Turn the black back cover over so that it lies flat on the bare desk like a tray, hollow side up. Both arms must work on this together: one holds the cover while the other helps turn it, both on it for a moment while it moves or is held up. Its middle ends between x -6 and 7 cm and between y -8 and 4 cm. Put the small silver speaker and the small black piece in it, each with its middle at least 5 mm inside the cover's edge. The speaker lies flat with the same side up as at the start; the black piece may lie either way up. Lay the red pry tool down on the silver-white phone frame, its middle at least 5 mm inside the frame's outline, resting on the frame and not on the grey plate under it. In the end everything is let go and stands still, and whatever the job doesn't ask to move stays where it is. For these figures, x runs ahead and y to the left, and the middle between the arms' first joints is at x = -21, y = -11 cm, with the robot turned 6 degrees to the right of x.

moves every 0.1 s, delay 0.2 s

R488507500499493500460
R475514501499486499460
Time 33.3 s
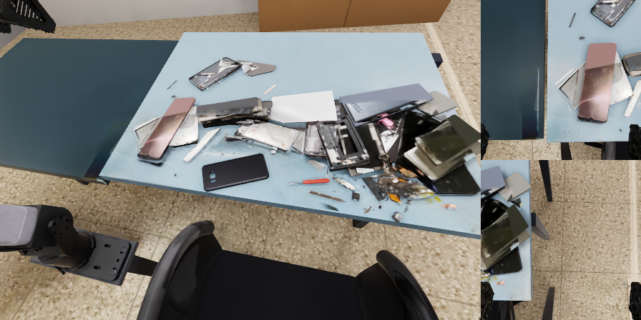C558 R628539292511588547598499479085 L413540340513588546597498476094

R455524502499475499460
R442526502501466498475
R434526503502461498485
R430527505503458498500
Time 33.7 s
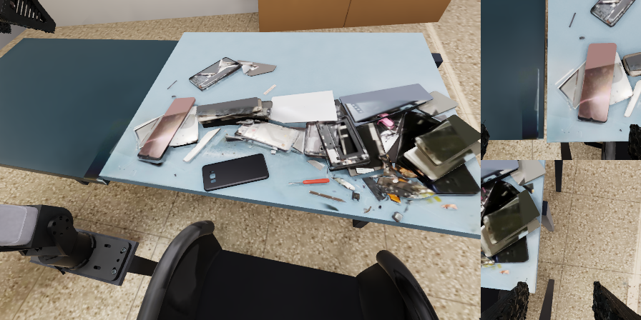C558 R617548292503590542600498498034 L413540340513588546597498476094

R428528506503457499500
R428530506503457500500
R429529506503457501500
R428530507503457501500
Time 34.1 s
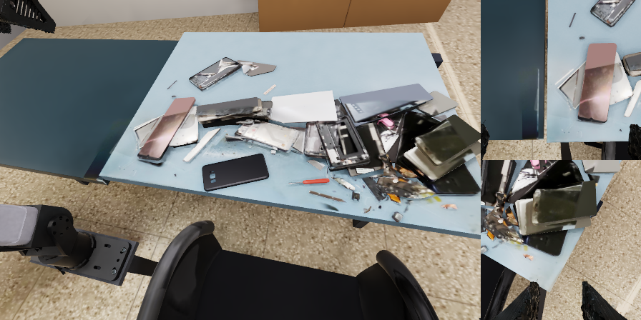C558 R595560292487592537591497541031 L413540340513588546597498476094

R427533508501456501500
R425536507500456501500
R426536506500456502500
R426536504500456503500
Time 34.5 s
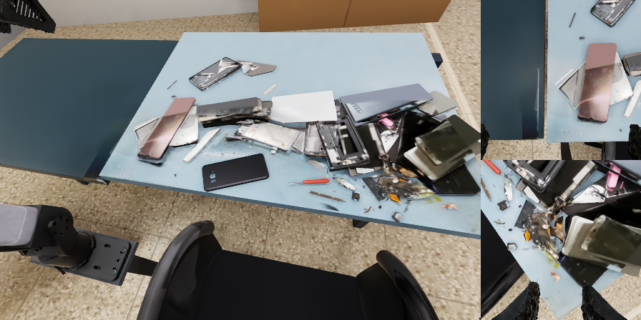C558 R573571294474593526564497576031 L413540340513588546597498476094

R426537504499456503500
R426538504499455503500
R428534508500461504500
R431529511502468506500
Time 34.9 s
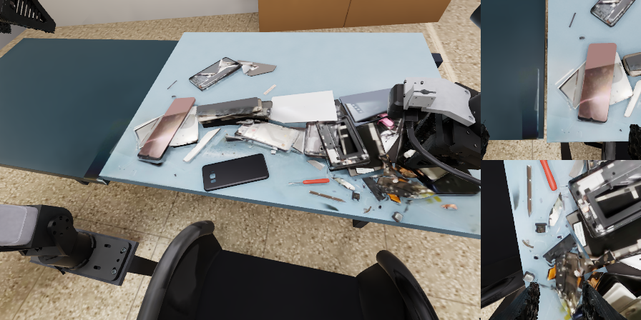C558 R549589295469595505521502598031 L413540340513588546597498476094

R444523511502480506500
R455518509502488506500
R471508506501494505500
R480499504501496505500
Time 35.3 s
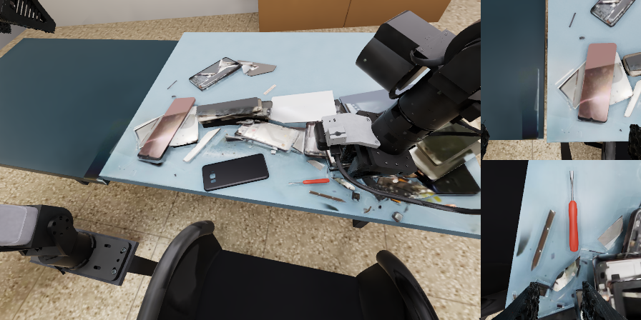C558 R535599298468595499501501600031 L413540340513588546597498476094

R486494502500497505500
R489494501499497504500
R490495499498498504500
R490496498498497504500
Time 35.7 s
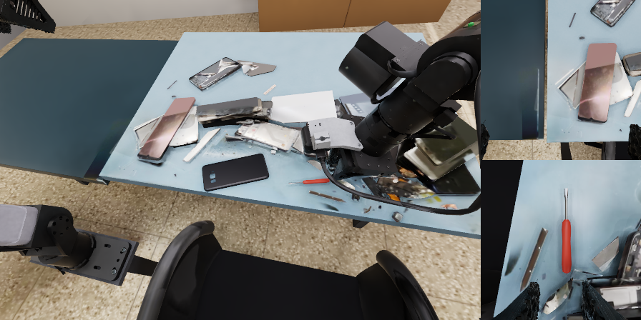C558 R533599300466594501501500600031 L413540340513588546597498476094

R493498497498498503500
R496500496
R498500497
R499500498
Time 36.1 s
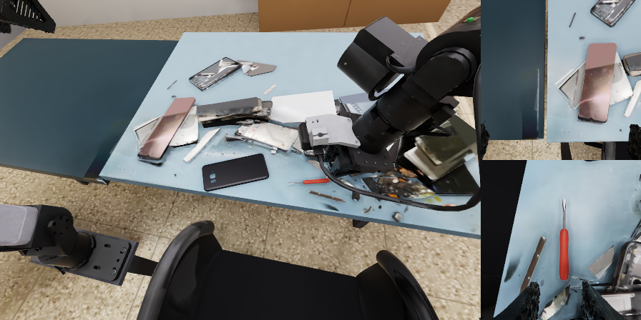C558 R531598300464593499499500600031 L413540340513588546597498476094

hold
hold
hold
hold
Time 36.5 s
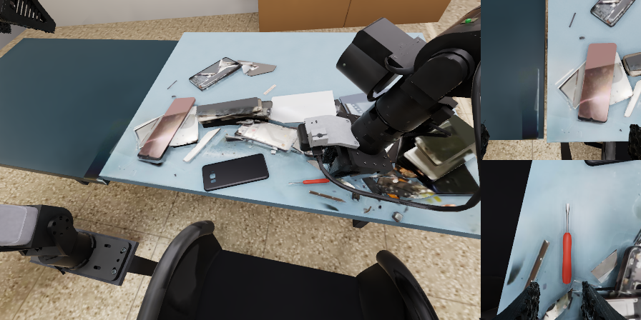C558 R530598299463593498498501600031 L413540340513588546597498476094

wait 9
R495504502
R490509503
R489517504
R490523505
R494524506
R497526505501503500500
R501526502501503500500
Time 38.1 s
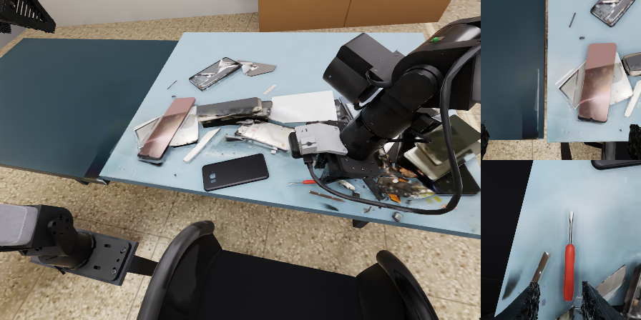C558 R527604300464593497496502600031 L413540340513588546597498476094

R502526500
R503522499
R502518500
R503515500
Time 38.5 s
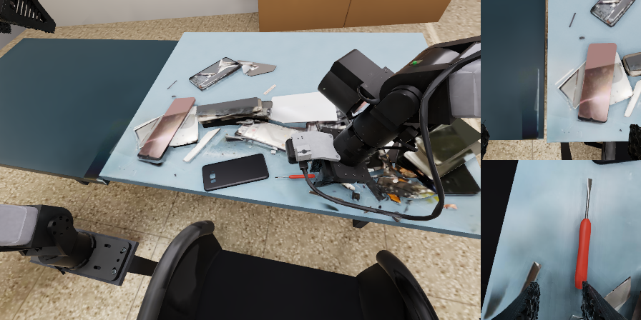C558 R527609300463593498496501600031 L413540340513588546597498476094

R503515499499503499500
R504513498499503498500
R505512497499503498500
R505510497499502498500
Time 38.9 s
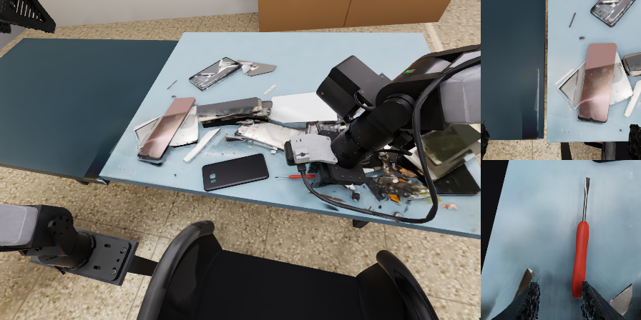C558 R526611301462593499497500600031 L413540340513588546597498476094

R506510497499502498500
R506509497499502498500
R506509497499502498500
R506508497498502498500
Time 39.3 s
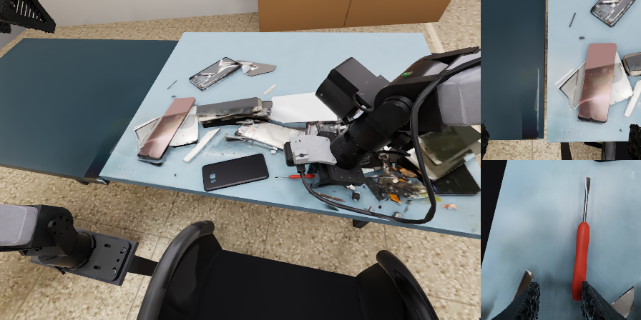C558 R526612301462593499497499600031 L413540340513588546597498476094

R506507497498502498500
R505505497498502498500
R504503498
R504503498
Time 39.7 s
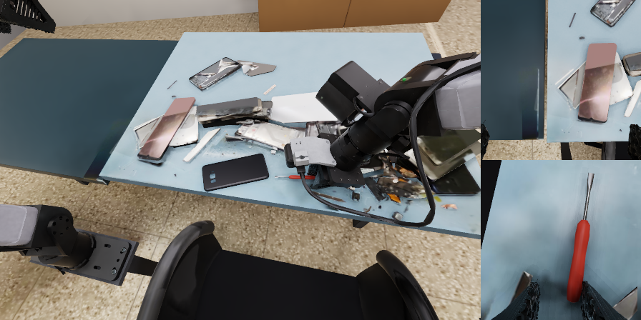C558 R526613301462593500498499600031 L413540340513588546597498476094

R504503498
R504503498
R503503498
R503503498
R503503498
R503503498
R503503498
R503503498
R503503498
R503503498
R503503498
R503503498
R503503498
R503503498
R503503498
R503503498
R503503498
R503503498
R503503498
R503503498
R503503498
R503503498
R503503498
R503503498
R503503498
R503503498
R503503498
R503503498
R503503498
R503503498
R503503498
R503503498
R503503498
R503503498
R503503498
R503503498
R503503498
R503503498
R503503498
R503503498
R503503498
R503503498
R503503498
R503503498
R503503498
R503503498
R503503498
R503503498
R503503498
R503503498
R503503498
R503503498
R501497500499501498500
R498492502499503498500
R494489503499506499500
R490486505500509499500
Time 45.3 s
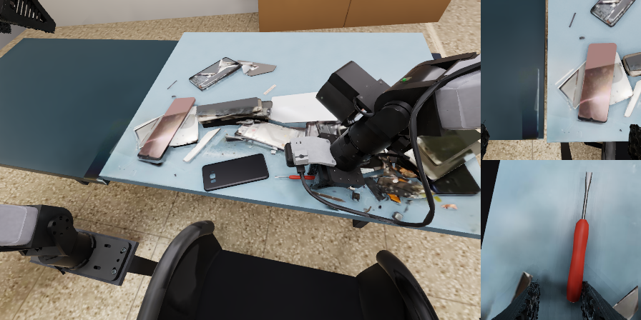C558 R526613301462593500500500600031 L413540340513588546597498476094

R485487507500509499500
R481487509501508500500
R481491511502505502500
R484494510502503502500
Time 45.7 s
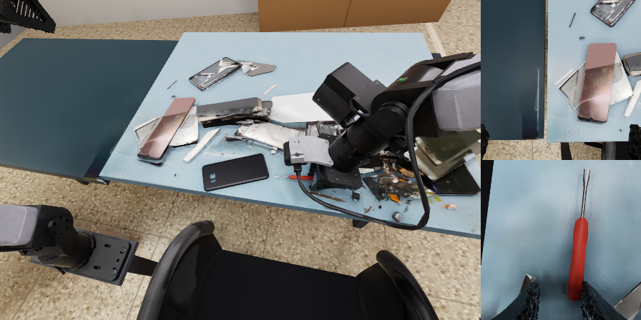C558 R525613301466594500508502600031 L413540340513588546597498476094

R487496510503501503500
R487499510503501503500
R488501508503500502500
R489503508503500502500
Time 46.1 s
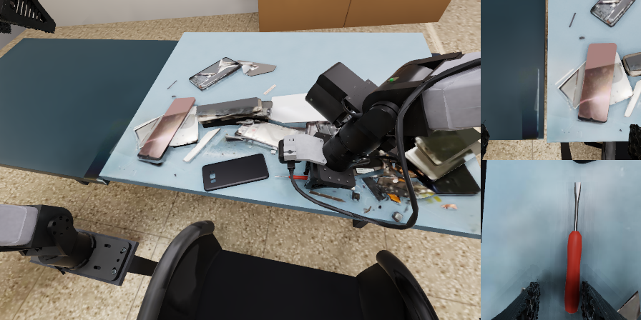C558 R524613301466594501511503599031 L413540340513588546597498476094

R489503508503499502500
R490503507502499502500
R490502506
R491502506
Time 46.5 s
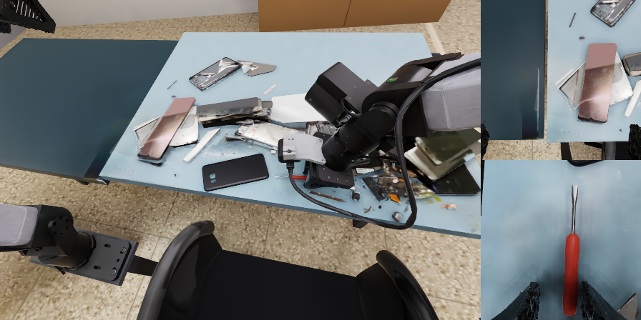C558 R523613301465594502511502599031 L413540341513588546597498476094

R491503506
R491503506
R491503506
R491502506
R490502506
R491503506
R490502506
R490502506
R491502506
R494501504502499502469
R498500501502499502469
R499500500501499501489
R500500498500499501492
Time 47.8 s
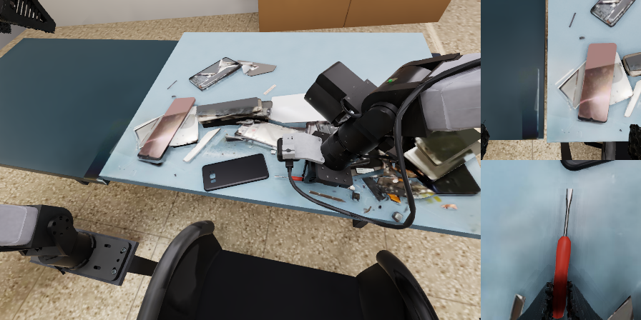C558 R523613302464593503511501599009 L413540341513588546597498476094

R499500498500499501492
R499500498500499501492
R499486499
R499472499500500500492
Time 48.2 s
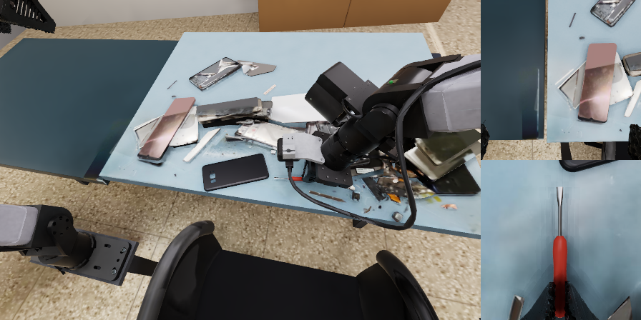C558 R523613302464593504511500599009 L413540341513588546597498476094

R493455512500509500492
R487438524501518501492
R474436545504524503492
R470449554504526503492
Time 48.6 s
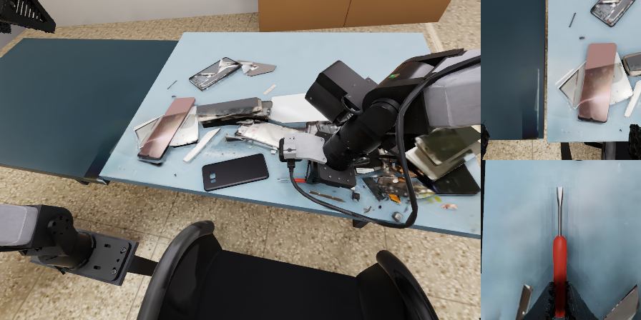C558 R522605305466594505520502598009 L413540341513588546597498476094

R474473552501526501492
R479490547498525499492
R484499540499521499492
R485500538501516501492
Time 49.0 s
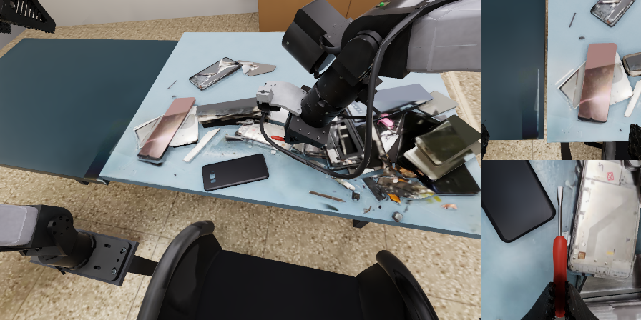C558 R514598320468594513540501591009 L413540341513588546597498476094

R490504527502511502492
R492508520503506502492
R495507515504504503492
R494505516505502504492
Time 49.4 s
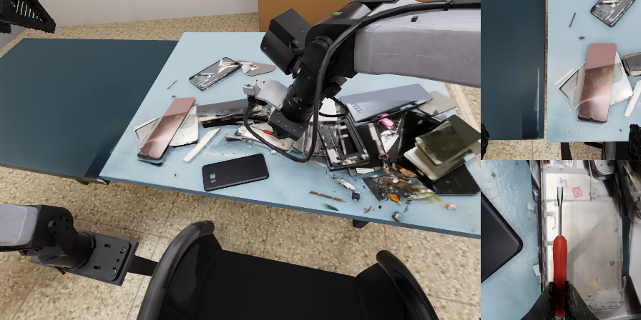C558 R511605326472595513551503586009 L413540341513588546597498476094

R493503516506502505492
R492501516506501505492
R493497516506501505492
R493493516506501504492
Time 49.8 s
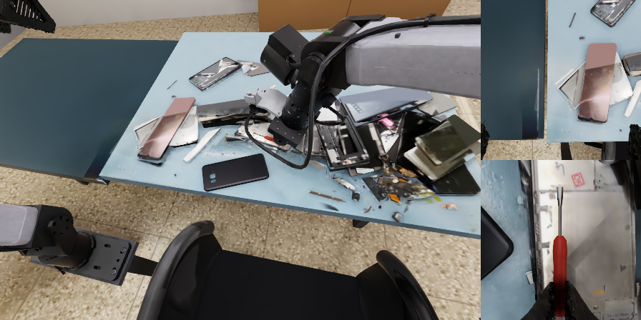C558 R511610326473595513552503585009 L413540341513588546597498476094

R494493515505501504492
R494493515505501504492
R493493515505501504492
R494493514505501504492
R494493514505501504492
R495493512504501503492
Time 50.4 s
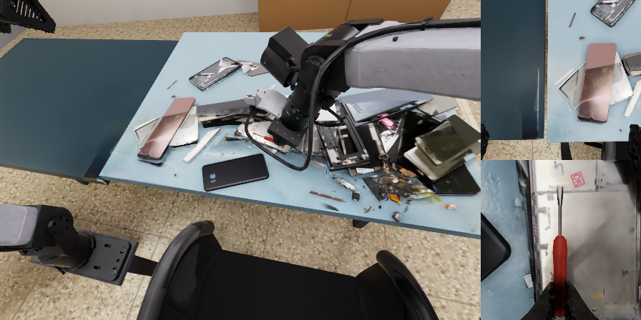C558 R510610326472595514552503585009 L413540341513588546597498476094

R496493509503501502492
R497493505503500502492
R498493502
R499494500
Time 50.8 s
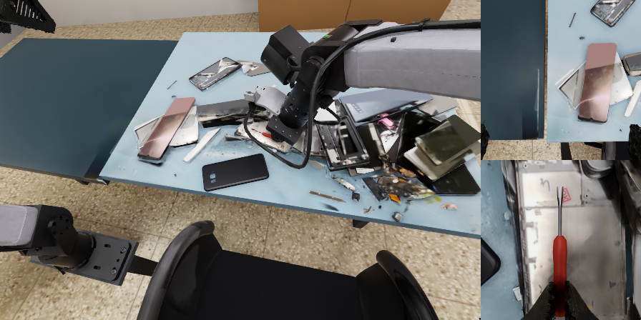C558 R509610329470594517553501585009 L413540341513588546597498476094

R501495498
R501495498
R501495498
R501496498
R501496498
R501496498
R501496498
R501496498
R500495499
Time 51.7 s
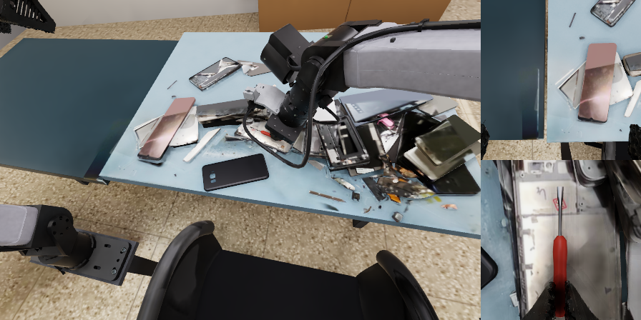C558 R509610330469593518553501585009 L413540341513588546597498476094

R500494499
R499495500
R500496500
R500498499
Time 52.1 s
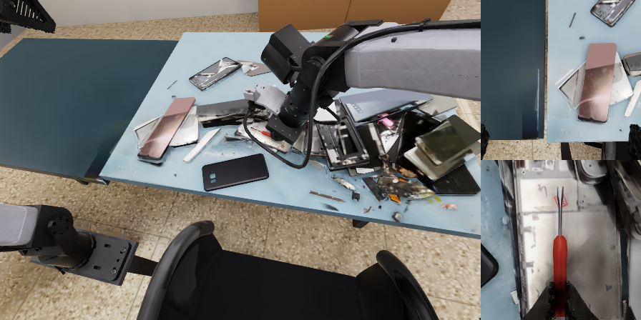C558 R509609330469593518553501585009 L413540341513588546597498476094

hold
hold
hold
hold
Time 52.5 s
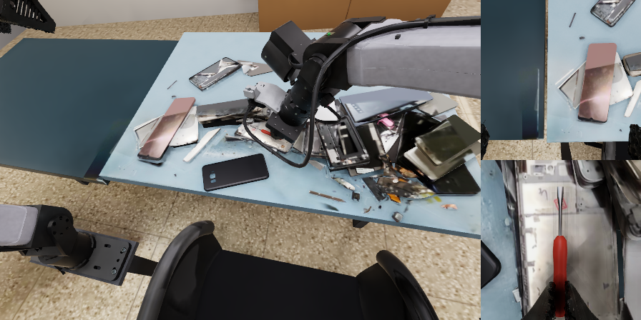C558 R509609330469593519553501585009 L413540341513588546597498476094

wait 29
R500499500499500500520 L511508496498505502500
R500499500499500500520 L522515492497510504500
R500498501500500500516 L540528486494518506500
R499497502 L549534482494522509500
R498486503 L554536479495525510500
R498475503 L555536480496525511500
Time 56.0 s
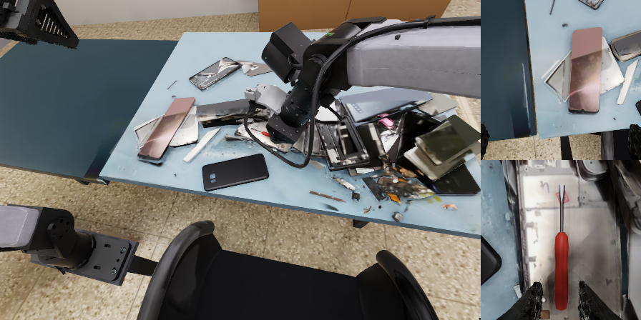C558 R510609329470594518553501585028 L425549336517592535591499459094

R501456499503497507500 L554537481496525511500
R504443496506494514500 L555539483496525511500
R517439482509489522500 L556544485494524512500
R522441475511484530500 L557547485493525512500
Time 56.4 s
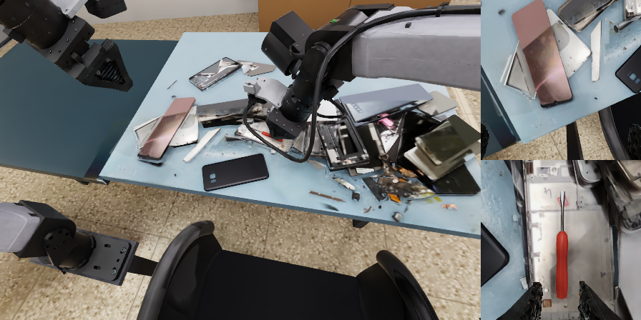C558 R511601327468593518552501586028 L445560327517596523572504431094

R525451469514481536500 L558547485493525512500
R520456469516479539500 L558547483493526511500
R515461469517478539500 L557547483493528511500
R511460471518478538500 L558545483494529510500
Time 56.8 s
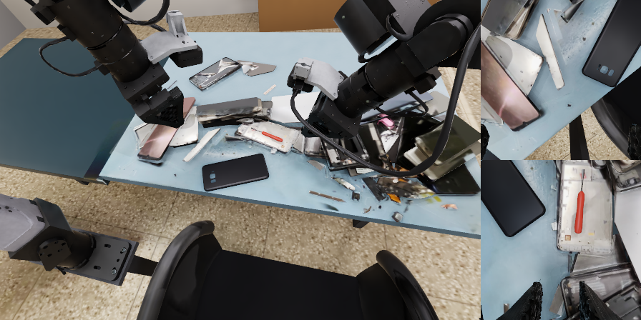C558 R526587314445581520542507591028 L464576319510599508549503413094

R505462478516480533500 L557541486496525507500
R502465482515482529500 L554540485497522505500
R495473491512486521500 L541534488498514503500
R492482495508489514500 L531528491499508502500
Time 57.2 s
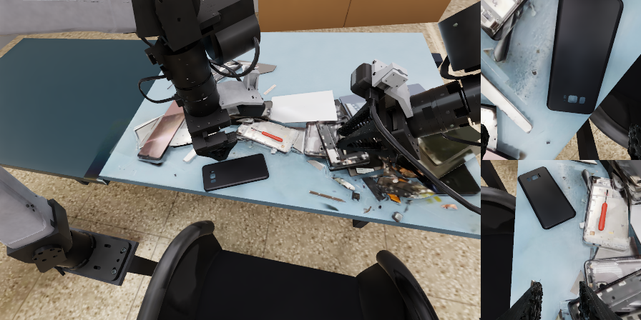C558 R534579304421558519526505596028 L484593312500600500521500402094

R491486499506492509500 L518515496500503501500
R493490501504494507500 L510506499
R494492501503495506500 L505501500
R494493502503496506500 L502501499
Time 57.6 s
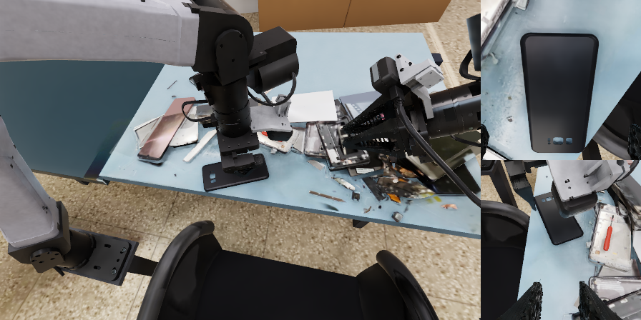C558 R533577303416552517521503598028 L490599311500600500517500401094

R496495502502497504500 L501501499
R497498502501498503500 L501501498
R499502501 L500502498
R499503501 L498502498
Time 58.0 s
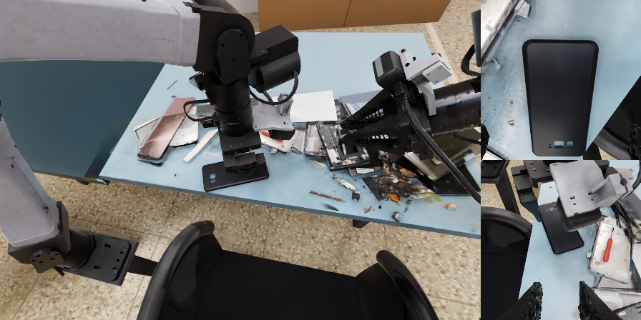C558 R532574303414548516518501598028 L491598311501600500517500401094

R500505501 L497502498
R500506501 L497501499
R501505501 L497500498
R501503500 L496500498
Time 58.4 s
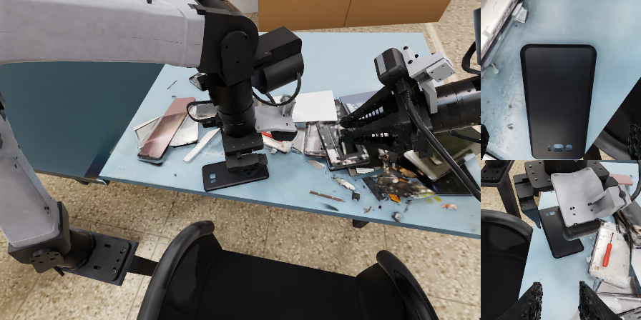C558 R532574303413547515518501598028 L491599311500600500516500401094

L496500498
L497500498
L497500499
L498500499
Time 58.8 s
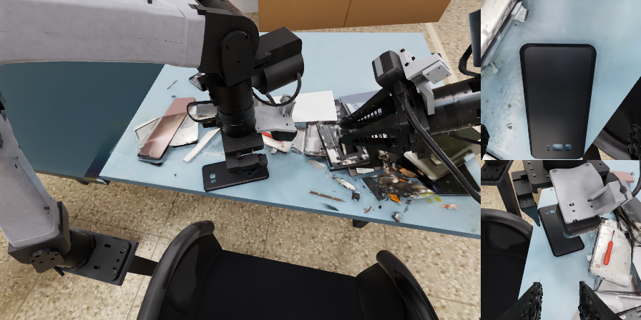C558 R532575303413547515518501598028 L491599311500600500517500401094

hold
hold
hold
hold
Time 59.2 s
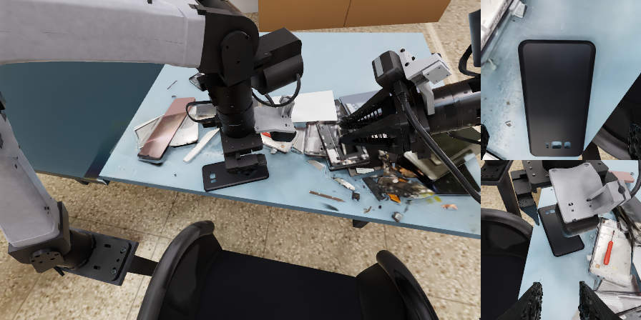C558 R532575303413548515518502598028 L491599311499600499517499401094

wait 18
L499508501500501500492
L499516502500501500492
L498527503
L500535505
L503536506
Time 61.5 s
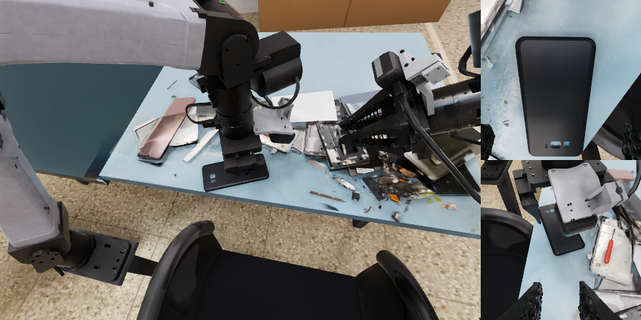C558 R532575303413548515518502598028 L489601310497600498517499401087

L506534507501501497500
L507526508502502496500
L507520508502502496500
L506516508502501496500
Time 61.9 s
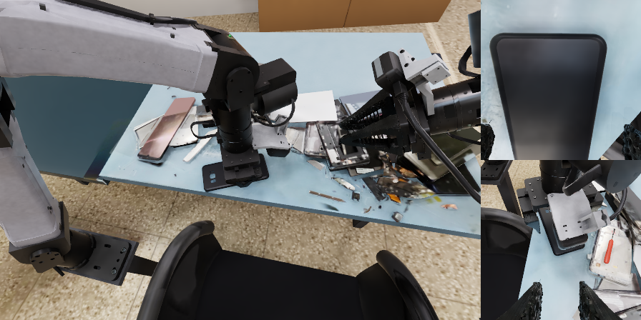C558 R532575303413548515518502598028 L488611309496600498517498401087

L505514507501501497500
L503512506
L502510506
L502509506
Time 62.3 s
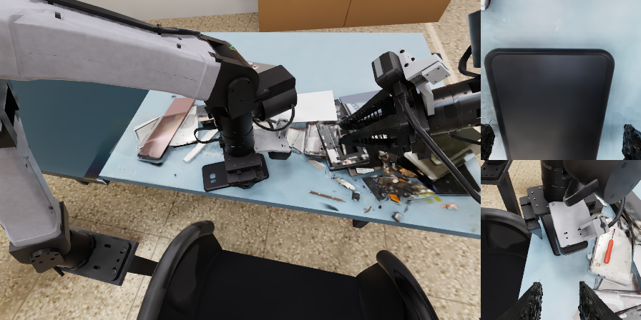C558 R532575303413548515518502598028 L489613310498600499516499401087

L501508505
L501508505
L500507505
L499507504
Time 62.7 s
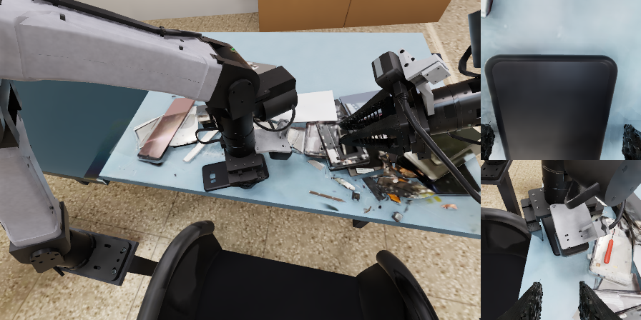C558 R532575303413548515518502598028 L490613310498600499516499401087

L499507504
L499507504
L499507504
L499507504
L499507504
L499507503
L499507503
L499507503
L499507503
L499507503
R500500500500500500540 L500504502501500500474
R500500500500500500540 L500501502501500500474
R500500500500500500540 L501501499500500500486
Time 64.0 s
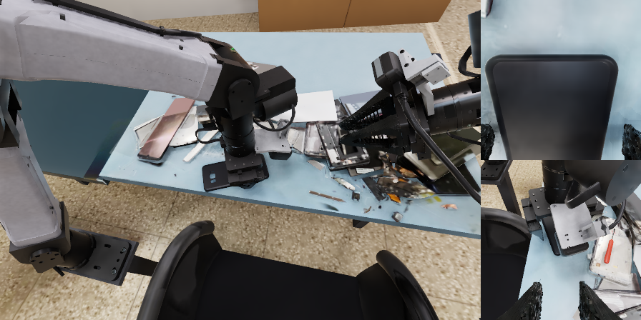C558 R532575303413548515518502598057 L490613311499600500516500401072

R500500500500500500524 L501501499499501500493
R500500500500500500514 L501501499499501500493
L501501499500501500493
L501488499
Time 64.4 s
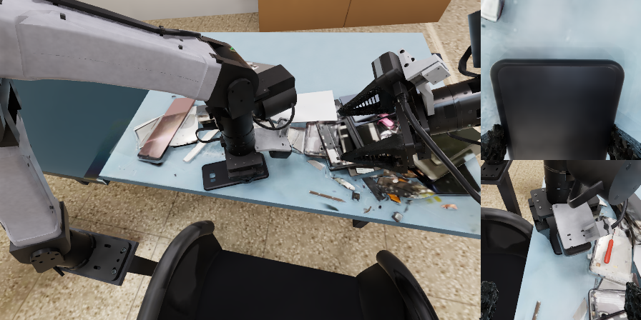C558 R532575303413548515518502598090 L490613311499600500516500401068

L501475499
L502462499500502488490
L504451498501503476490
R496499500501500503500 L507441497502504463490
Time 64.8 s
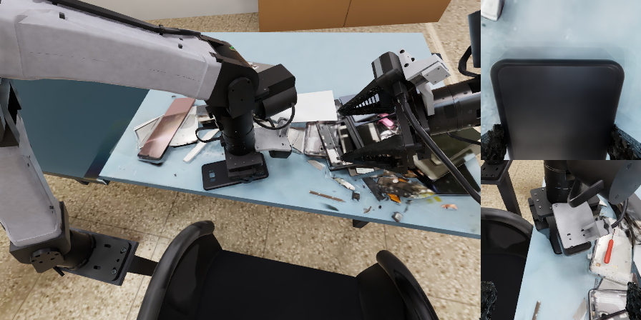C558 R532575303413548515518502598090 L489611311501600500515499401068

R493498501501499506500 L517434497503505453504
R488495501502498510500 L528433498504506447500
R482489503503497515500 L534435497504507445490
R476487502503495519500 L537435496505508444490
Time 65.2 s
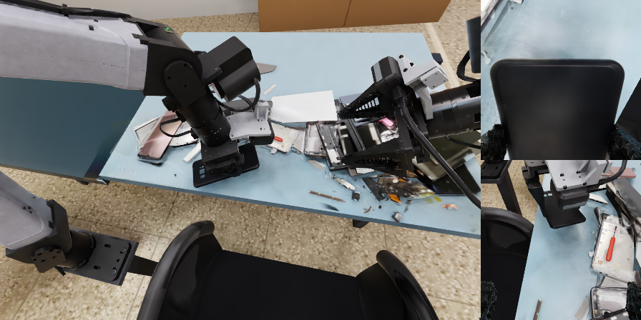C558 R532576303412545516519502598090 L486598310535594500514495401068

R473487502503494522500 L539430495506509442490
R469487501504493525500 L540424495507509441504
R466485499504492527500 L540418496507509439500
R468481499505492527500 L538413496508509438490
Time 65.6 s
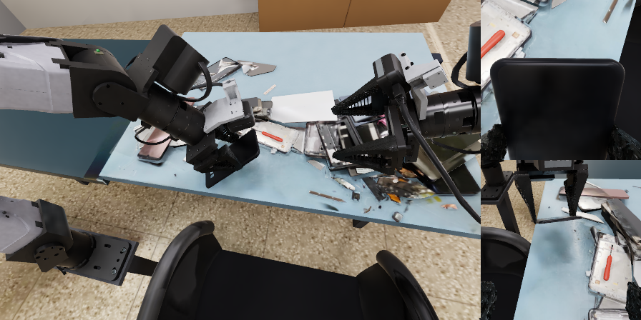C558 R526576305406529516518504598090 L491590308572570499508491401068

R470477499507492526500 L535409494508509437490
R474475497508493524500 L530404493509508438490
R478476495507493522500 L527401492510508438504
R482480494506494518500 L520411492509508446500
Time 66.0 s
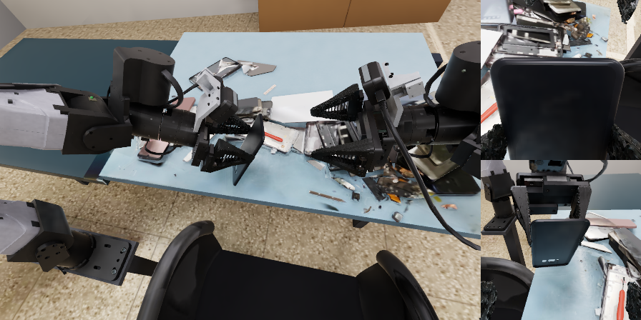C558 R519575306402510514514505599090 L498580307593536498502490400068

R485483494505495515500 L514420490509508451490
R489486495505496511500 L506429488508507462490
R491488496504497507500 L501439486508506472490
R493491497504497505500 L497448484508506480504
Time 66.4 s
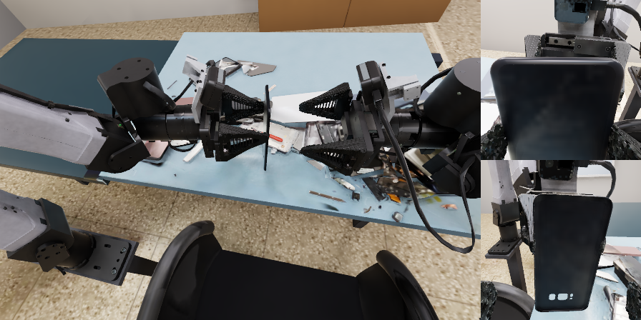C558 R516572306401497511511504599090 L504569310600502498498492400068

R493494498503498503500 L498461486506505486500
R493496498502498503500 L498470487505505489490
R493498498502498502500 L498474487504505491490
R494499500502498502500 L498477489504504492490
